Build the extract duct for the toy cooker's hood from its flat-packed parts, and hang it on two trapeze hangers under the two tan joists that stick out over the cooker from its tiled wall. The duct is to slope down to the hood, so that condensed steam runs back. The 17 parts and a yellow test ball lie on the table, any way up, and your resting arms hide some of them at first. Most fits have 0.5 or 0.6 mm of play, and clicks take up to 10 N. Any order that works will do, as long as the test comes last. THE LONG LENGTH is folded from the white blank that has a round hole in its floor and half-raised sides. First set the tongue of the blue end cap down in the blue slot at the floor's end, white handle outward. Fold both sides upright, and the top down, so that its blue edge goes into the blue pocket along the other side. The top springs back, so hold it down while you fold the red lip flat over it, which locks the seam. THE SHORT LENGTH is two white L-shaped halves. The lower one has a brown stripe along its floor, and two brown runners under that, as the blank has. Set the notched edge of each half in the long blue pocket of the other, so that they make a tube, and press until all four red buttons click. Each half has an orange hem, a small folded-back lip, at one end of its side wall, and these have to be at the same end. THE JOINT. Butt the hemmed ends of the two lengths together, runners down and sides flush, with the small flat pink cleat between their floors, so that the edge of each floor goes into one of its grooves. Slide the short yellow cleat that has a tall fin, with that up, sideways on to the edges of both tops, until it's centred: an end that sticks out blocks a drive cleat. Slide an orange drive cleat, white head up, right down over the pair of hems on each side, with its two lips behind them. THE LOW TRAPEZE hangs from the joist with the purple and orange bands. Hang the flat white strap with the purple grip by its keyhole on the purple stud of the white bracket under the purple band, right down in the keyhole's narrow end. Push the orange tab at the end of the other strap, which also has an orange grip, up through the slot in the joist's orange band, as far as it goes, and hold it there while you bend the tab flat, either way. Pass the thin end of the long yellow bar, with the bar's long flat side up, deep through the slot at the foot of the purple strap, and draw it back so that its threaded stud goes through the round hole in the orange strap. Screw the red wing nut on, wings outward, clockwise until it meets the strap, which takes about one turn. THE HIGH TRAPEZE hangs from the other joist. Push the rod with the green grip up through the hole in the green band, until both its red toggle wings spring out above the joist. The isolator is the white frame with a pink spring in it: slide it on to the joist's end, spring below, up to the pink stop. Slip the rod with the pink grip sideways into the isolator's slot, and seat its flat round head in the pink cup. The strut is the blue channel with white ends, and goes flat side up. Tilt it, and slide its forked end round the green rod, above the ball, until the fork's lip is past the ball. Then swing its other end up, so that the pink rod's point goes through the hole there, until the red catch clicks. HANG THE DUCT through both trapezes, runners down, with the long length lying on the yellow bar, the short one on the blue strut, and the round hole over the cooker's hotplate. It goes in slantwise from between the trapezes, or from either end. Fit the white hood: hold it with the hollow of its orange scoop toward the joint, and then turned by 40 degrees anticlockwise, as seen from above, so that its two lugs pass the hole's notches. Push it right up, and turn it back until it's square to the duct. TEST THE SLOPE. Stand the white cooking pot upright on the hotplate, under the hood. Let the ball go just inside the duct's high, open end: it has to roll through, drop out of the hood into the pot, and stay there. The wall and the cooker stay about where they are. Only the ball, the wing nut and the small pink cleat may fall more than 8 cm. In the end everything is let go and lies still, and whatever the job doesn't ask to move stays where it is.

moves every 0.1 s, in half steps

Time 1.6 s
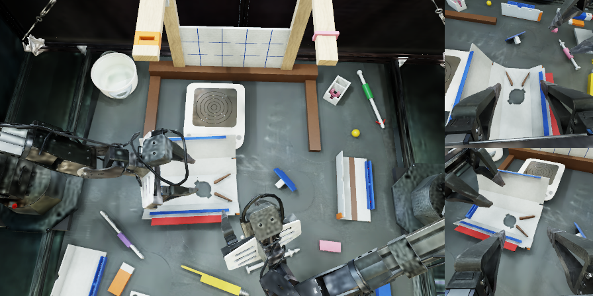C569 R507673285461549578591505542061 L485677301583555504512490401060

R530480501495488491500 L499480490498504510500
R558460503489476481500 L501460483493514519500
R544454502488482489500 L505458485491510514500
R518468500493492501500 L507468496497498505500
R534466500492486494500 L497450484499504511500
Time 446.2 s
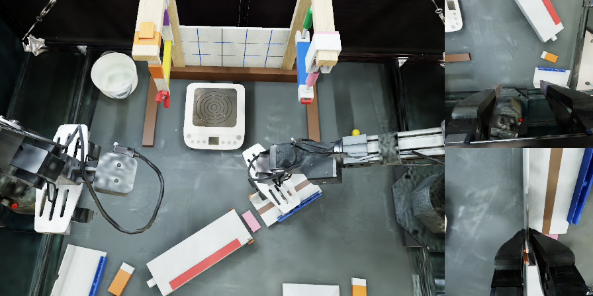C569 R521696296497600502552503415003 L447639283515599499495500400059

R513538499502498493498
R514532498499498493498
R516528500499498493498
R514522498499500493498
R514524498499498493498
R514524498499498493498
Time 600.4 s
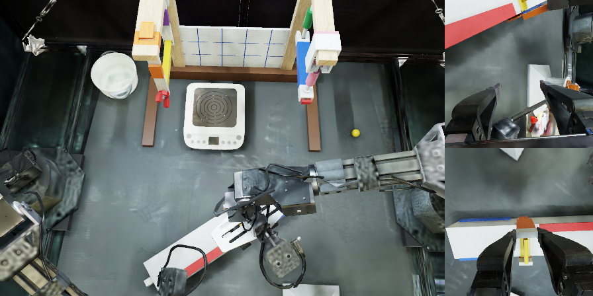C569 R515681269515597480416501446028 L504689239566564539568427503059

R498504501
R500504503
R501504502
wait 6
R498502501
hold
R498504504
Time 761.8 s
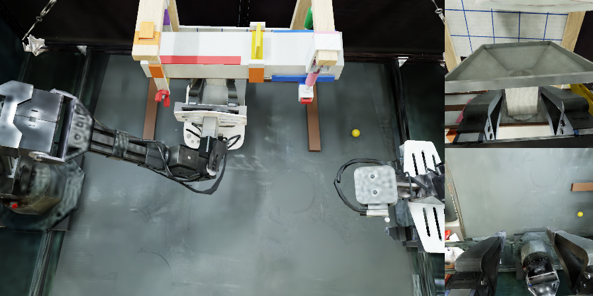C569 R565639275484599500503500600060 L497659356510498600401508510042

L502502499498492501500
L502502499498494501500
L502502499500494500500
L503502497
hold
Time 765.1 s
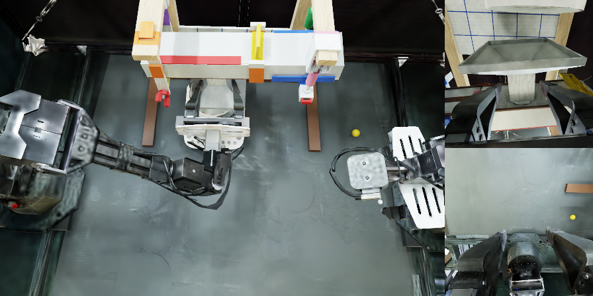C569 R568648285486599500494499600056 L497659348506499600400507506059

R523558560499490496495 L492496451
R523560560500490494495 L486492459493494492500
R521560558500490494500 L480482467488492486500
R524560556499490493500 L474474473486490481500
R524558558498490494495 L472464477483490478500
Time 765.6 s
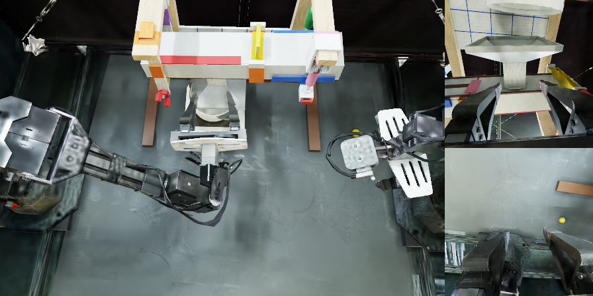C569 R572659299489599500484498599049 L493657340502505600401513501059

R524560558499490493495 L470460478482488476500
R524564558499492493500 L469460479481488475500
R524562556499490493500 L467462481482488473500
R524562556496490493500 L467462481481488475500
R524562556496490493500 L469464479481488475500
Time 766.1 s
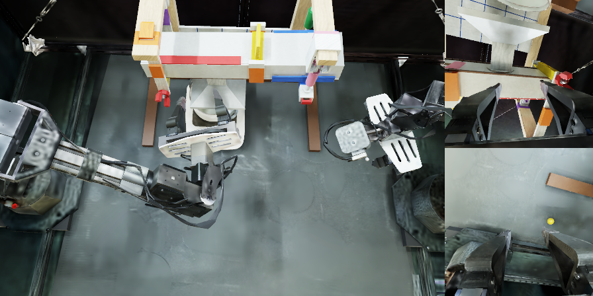C569 R577671313493600500474498597045 L487649336495518598405529489059

R524562556498492494500 L468464478481488475500
R524562556499490493500 L468466478479488473500
R524558548498492494500 L469470479482490476500
R524558548498492494500 L469476479482490476500
R525558550498490494500 L469482477481490475500
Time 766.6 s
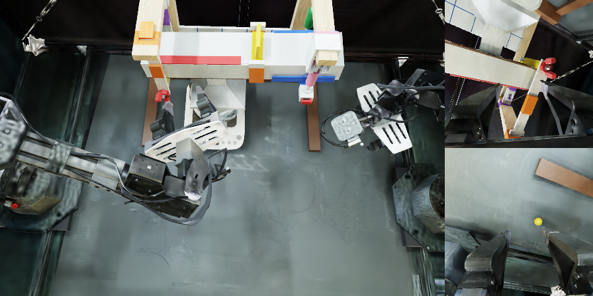C569 R580683326497600500465499594045 L480644331491533594413543477059

R525556547499490493500 L472484480482490476500
R526556549499490493500 L472490480481488475500
R526558549498490494500 L470496478481488475500
R527554546498492494500 L473500478482490476500
R518534527499496496500 L469506474479488473500
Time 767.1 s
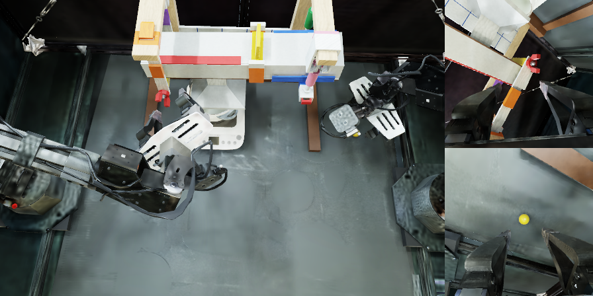C569 R585694337501600500458501591045 L474642327491548587425555462059

R508516509 L459512472475486471500
R503504500 L459516472476488473500
L463516476479488476500
L472518480481490482500
L481514487488494489500
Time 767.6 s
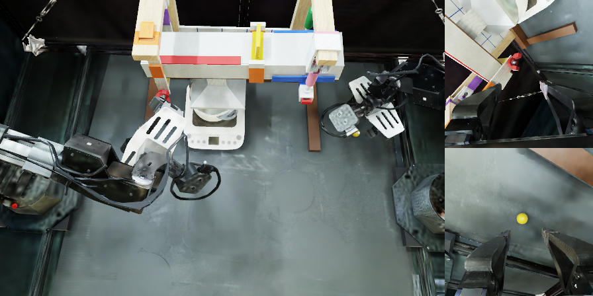C569 R585695338501600500457501590045 L467643322494562578441561447059

L484514490491496492500
L485512489492496491500
L485512486491496489500
L485510489491496489500
L485512489491496492500
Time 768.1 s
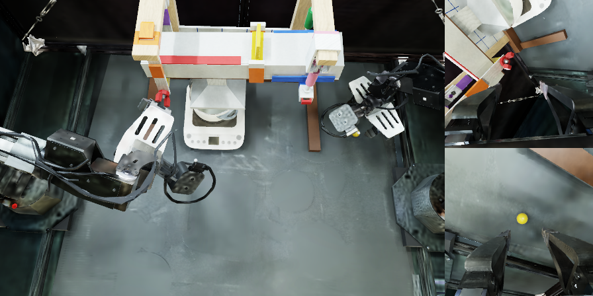C569 R585695338501600500457501590045 L464644320496567574447562442059

L485512489491494492500
L491510492495496494500
L495510494
L497510497
L499508498
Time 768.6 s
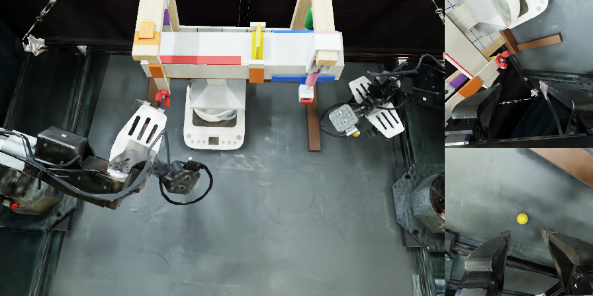C569 R585695338501600500457501590045 L463645319498570572451562438059

L499508498
L499508498
L499508498
hold
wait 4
R503514500
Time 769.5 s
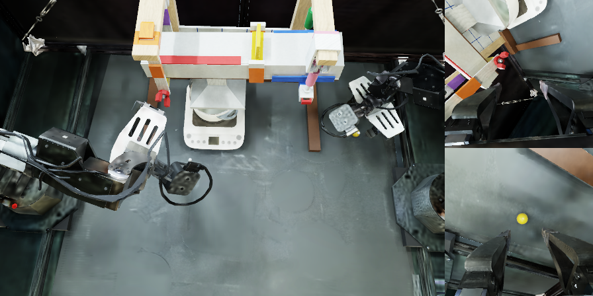C569 R585695338501600500457501590045 L462646318498570571451562438059

R501526502
R503522500
R501522502
R502524499
R503524497
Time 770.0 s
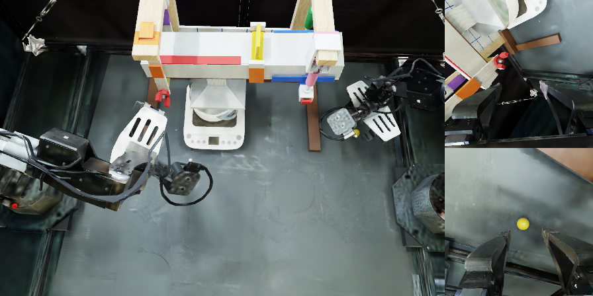C569 R586700338501600500457501590045 L463646318497570572451562438059

R503516497
R500514500
R500514500
R502518499
R502518499
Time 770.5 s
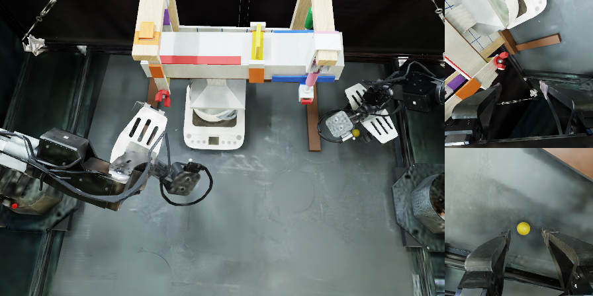C569 R586704338501600500457501590045 L463646318497570571451562438059

R502516499
R502508499
R500504497
hold
R502502496
hold
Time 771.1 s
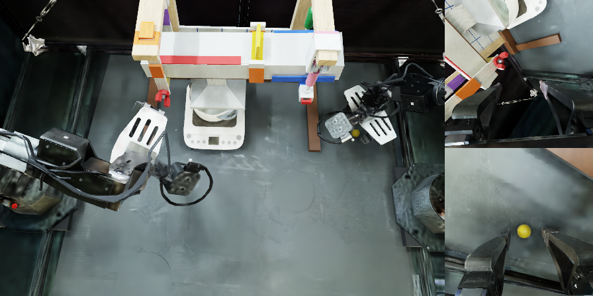C569 R586705338501600499457501590045 L463646318497570571451562438059

hold
hold
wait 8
R500500500498500501463
R498500501498500501463
R498500501500498500477
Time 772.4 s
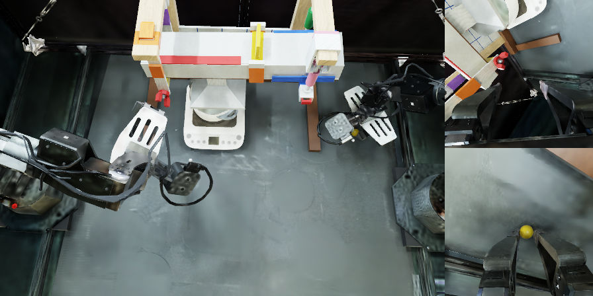C569 R586705337501600499457501590018 L463646318497570571451562438059

R501500502500500500491
R501500502500500500491
R501500502499500498491
hold
hold
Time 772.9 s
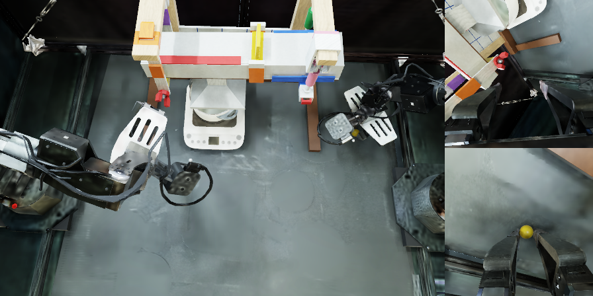C569 R586705337501600499457502590018 L463646318497570571451562438059

hold
R500500506
hold
hold
hold
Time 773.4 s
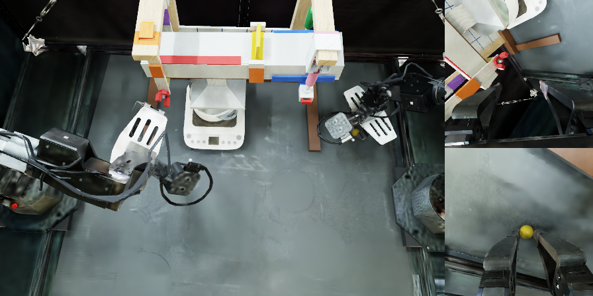C569 R586705338501600498457502590018 L463646318497570571451562438059

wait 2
R498472501 L490496479486494496500
R499446498 L481492460472488490500
R488428492500504516490 L478486445464484483500
R480424486498510528490 L477482440462484480500
R473424481496514538490 L479484439459484480500
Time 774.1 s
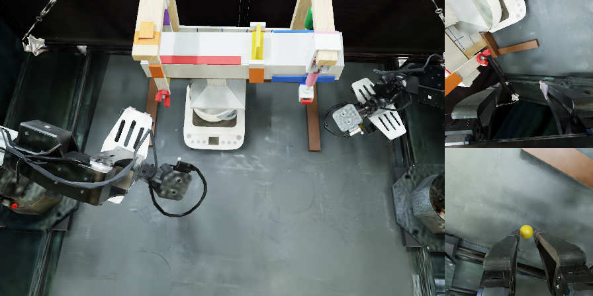C569 R584694336492600497460500591018 L458645309497583555462550422059

R472426477494514542490 L479484439460482482500
R471430470493516543490 L479484439460482482500
R471432467493516543490 L479484439460484482500
R471432470490516543490 L480484438459484480500
R472434471490516543490 L482484436459484480500
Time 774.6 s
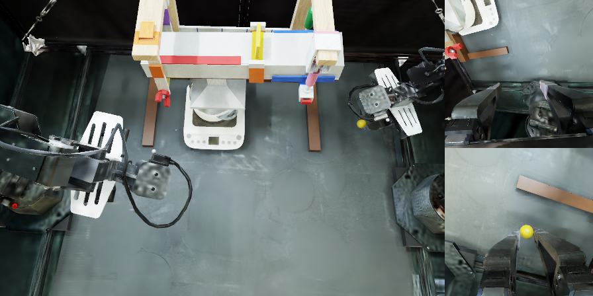C569 R578678332461592495471493595018 L452643297503596529480529407059

R473434481490516543490 L480484435459484480500
R471434488490514543490 L479486436461486483500
R470432499490516543490 L477490437461486483500
R471432509491516545490 L477490437460486484500
R472428522491516545490 L487494458474490491500
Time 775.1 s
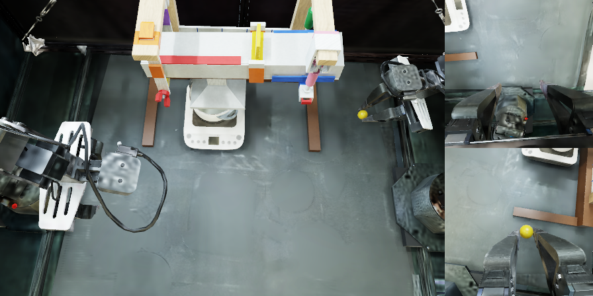C569 R573664331434575496485492599018 L447639284514599503494504400059

R472424535491516545490 L496500480487496498500
R471422546491514545490 L501504492
R472424553491514545490 L502504493
R480446538495510531490 L502502496
R481450533495508528490 L502502496
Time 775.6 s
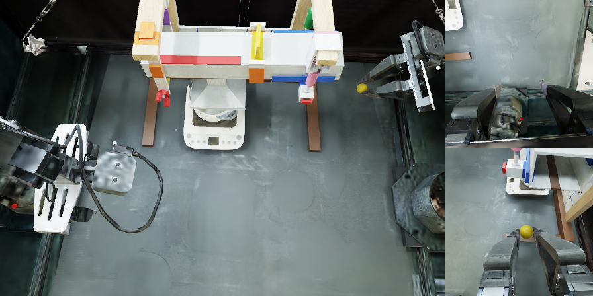C569 R569651340416554500496495600018 L447639283515599500495500400059

R481450533497508530490 L503502497
R482448534497508530490
R488462526497506521490
R489466520497506518490
R487468519499504517490
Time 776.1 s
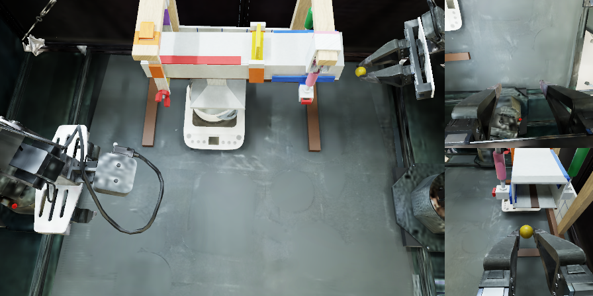C569 R567645345409541503502498600018 L447639282515599499495500400059

R489468520499504517490
R489472518499504514490
R492474515498504513490
R492476512498504513490
R493476514499504511490
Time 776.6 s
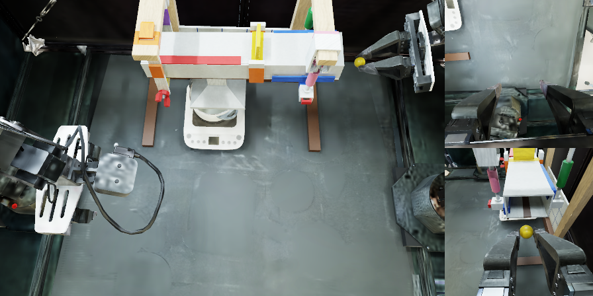C569 R565641348406533505505499600018 L447639282514599499495500400059

R492474515499502511490
R494480511498502510490
R495484507501502507490
R495488504
R497490505
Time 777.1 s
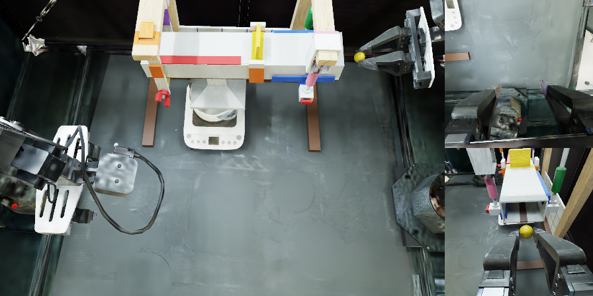C569 R565639349405530506506500600018 L447639282514599499495500400059

R497490503
R496490501
R498492501
R498494501
R498496501
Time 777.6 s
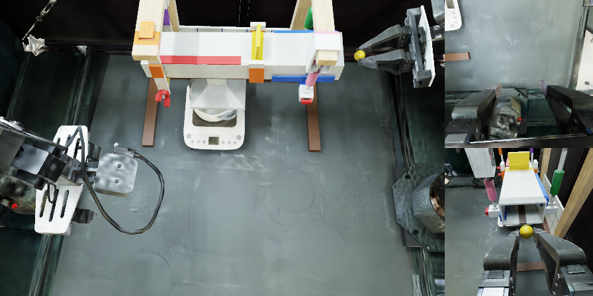C569 R564638350404529506507500600018 L447639282514599499495500400059

R498496501
hold
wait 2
R492502499
R483504496501498502490
R476504497
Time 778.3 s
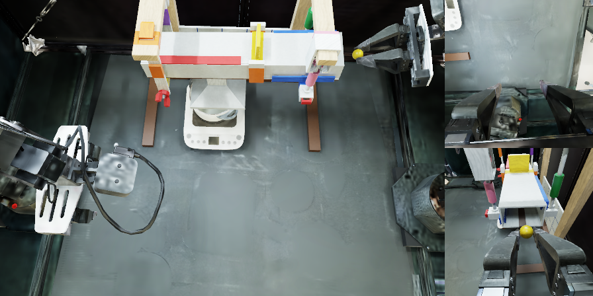C569 R563637350404528507506499600018 L447639282514599499495500400059

R475508495
R476508497501500502490
R477510498
R477512498
R476514497
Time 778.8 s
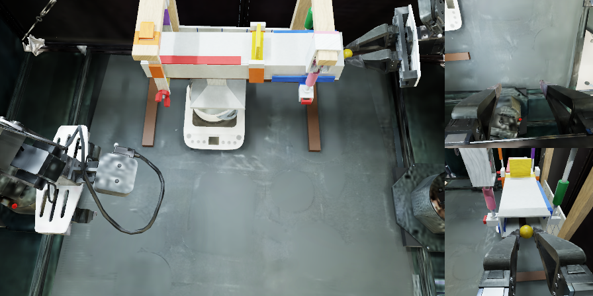C569 R558638350404527507506497600018 L447639282514599499495500400059

R483514496
R487514498
R486510499
R485512498
R485510498
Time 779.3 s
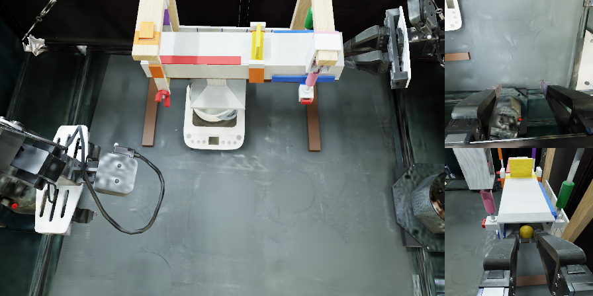C569 R554639350404527507506497600018 L447639282514599499495500400059

R484510500
R487508501
R492506499
R494504500
hold
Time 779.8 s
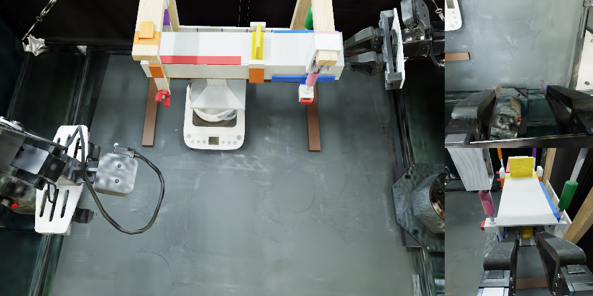C569 R552639350404527507506498600018 L447639282514599499495500400059

hold
hold
R500502500500500500514
R500502500500500500509
R499500498500500500505
hold
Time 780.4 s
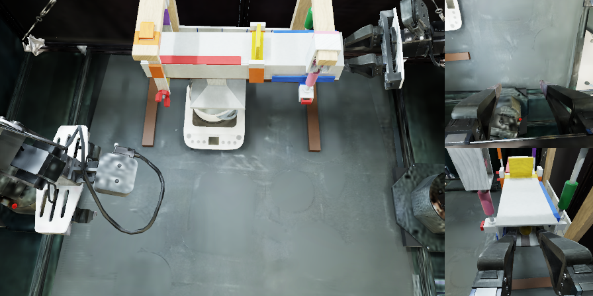C569 R552640350404527507506498600027 L447639282514599499495500400059

hold
hold
hold
hold
hold
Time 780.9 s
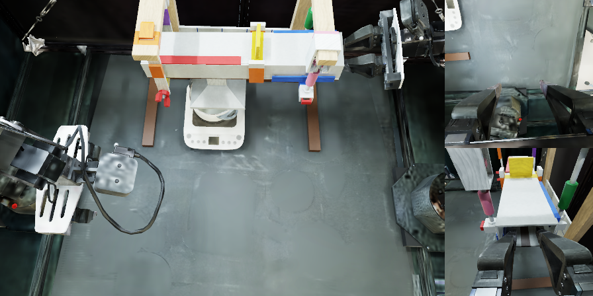C569 R552640350404527507506498600027 L447639282514599499495500400059

hold
hold
hold
hold
hold
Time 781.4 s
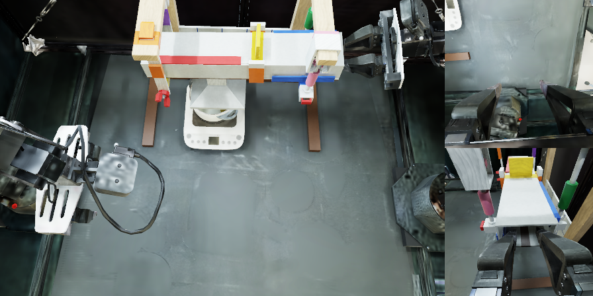C569 R552640350404527507506498600027 L447639282514599499495500400059

hold
hold
hold
R517498498
R533496495
R549494495
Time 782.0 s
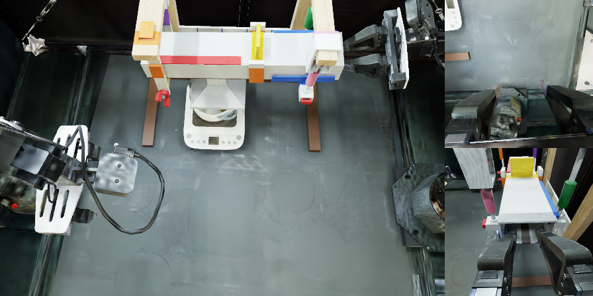C569 R555639350404527506506497600027 L447639282514599499495500400059

R553496497
R549498495
R541500496
R534500494
R523500496
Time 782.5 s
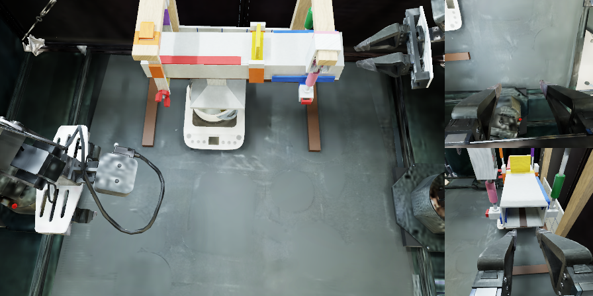C569 R563638350404527507506498600027 L447639282514599499495500400059

R519502497
R517502496
R519502497
R521502497
R520502499
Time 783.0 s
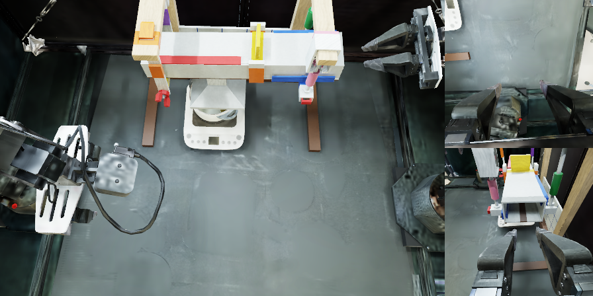C569 R567637349404527507506498600027 L447639282514599499495500400059

R519502497
R511502498
R506504498
R503504497
R504504499
R504504499
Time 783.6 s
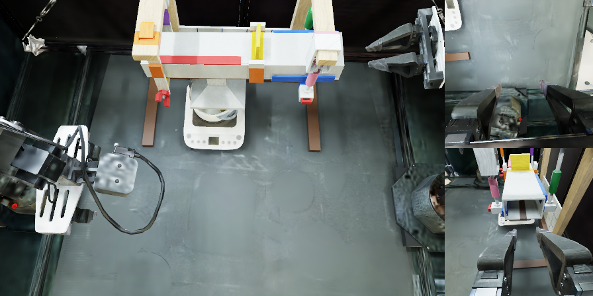C569 R569637349404527507506498600027 L447639282514599499495500400059

R502504499
hold
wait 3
R498502473498500489508 L516520515506494492500
R497502447499500477508 L535538531512486484500
R495500436499498472505 L540548540514482483500
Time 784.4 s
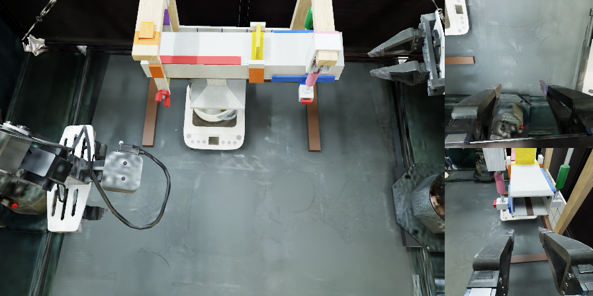C569 R569637344407535507507498600034 L451643285520598504500504400059

R493502431498498470509 L541550544515482484500
R494506429497498469509 L542554548517480483500
R495504433498498470505 L542554545517482483500
R493506431498498470510 L544554547517482483500
R495504433499500469509 L545556548517480483500
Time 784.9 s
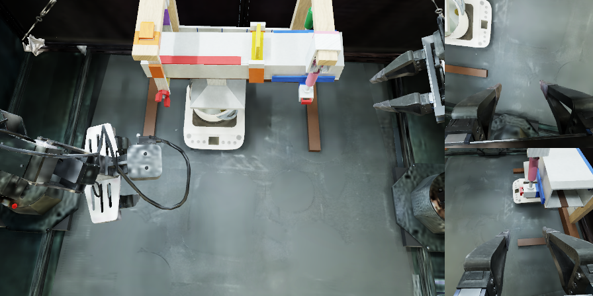C569 R568639327417556505506500600049 L461653294532593519515515402059

R494500439501498470505 L542554548517482486500
R493496440501498470509 L540554550518482484500
R494494439501498470509 L542556551517480483500
R491490441502498472505 L541552547517482483500
R491490441503498470500 L539552548518484484500
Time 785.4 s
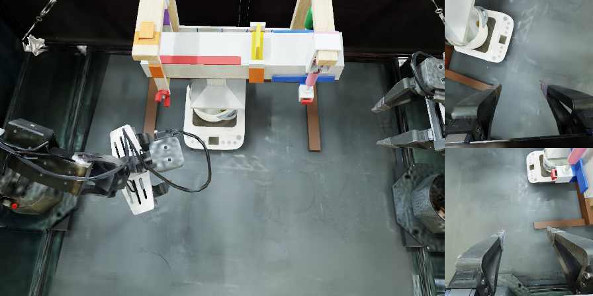C569 R568640311433575502505502600060 L471664304540584535533522408059

R493492440503498470500 L542552548518484484500
R491490444506496473500 L538552547517484486500
R490488443506496473500 L538552549518482484500
R489488441503496470500 L539552551520482483500
R487490442503496473500 L536550548519486486500
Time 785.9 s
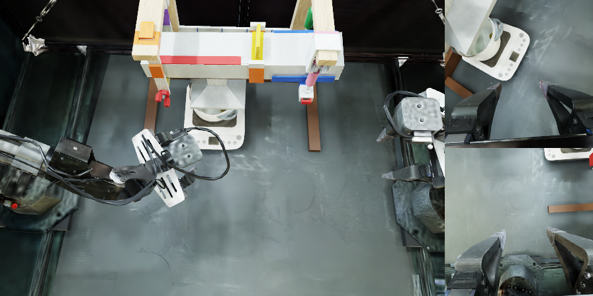C569 R568640296453588501504502600060 L481675313545573551550527418059

R487492440503496470500 L536550548519486486500
R487490440503498473500 L535546546518486484500
R485490444503498476500 L531542545516486488500
R487490464502498485500 L518526532512492492500
R486490472502500487500 L509506519507496496500
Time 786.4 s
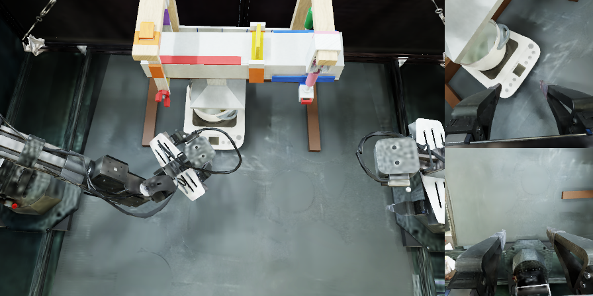C569 R568641284471596500503501600060 L488685320546564562559530425059

R488490474501500489500 L505494509
R485490471502498490500 L501492507
R486490475502500493500 L500490506
R487490479502500496500 L498492507
R487490482502500496500 L500492506
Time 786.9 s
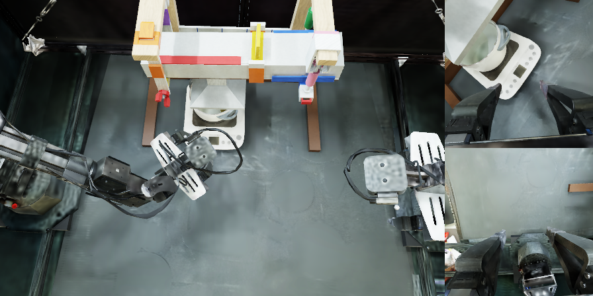C569 R567640278480598500503501600060 L488685321546563563560531426059

R486490483502500496500 L501492504
R486492483502500496500 L498494504
R487490485500500497500 L500494503
R487490488 L501496502
R489490494
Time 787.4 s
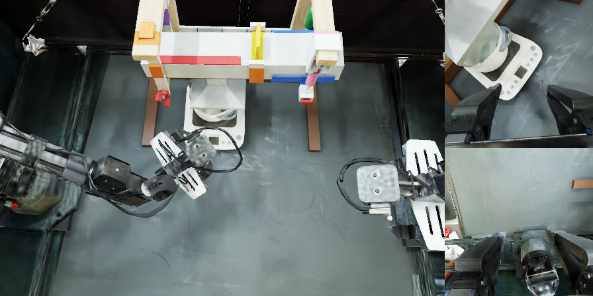C569 R567640276485599500503501600060 L488684322546562563560531426059

R489492496
R487492498
R487492498
R487490498
R490492498
R493498501
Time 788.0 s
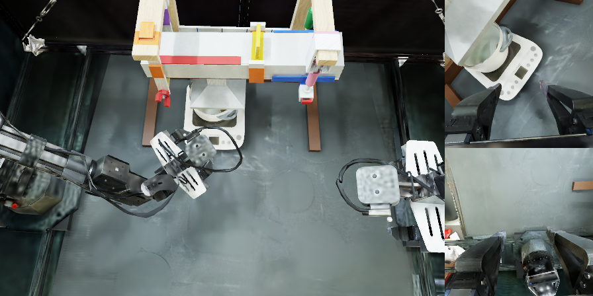C569 R566640275484599500503501600060 L488684322546562563560531426059

R496498501
hold
hold
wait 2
L499472498494500500500
L500442500490500501500
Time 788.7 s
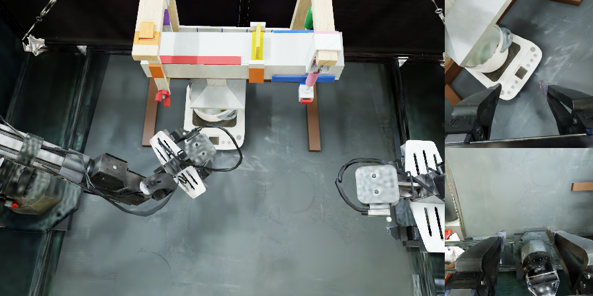C569 R565639275484599500503501600060 L488681321546563562560529426059

L500426500486500499500
L500424500484498500500
L498426501483498502500
L499424498483498502500
L500452500489498499500
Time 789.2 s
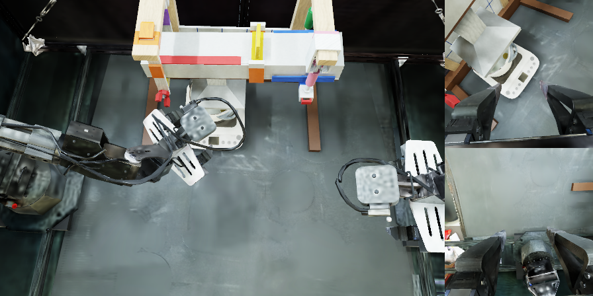C569 R565639275483599500503501600060 L488666321546570555560522423059

L500480500
hold
hold
hold
L483488480495510510500
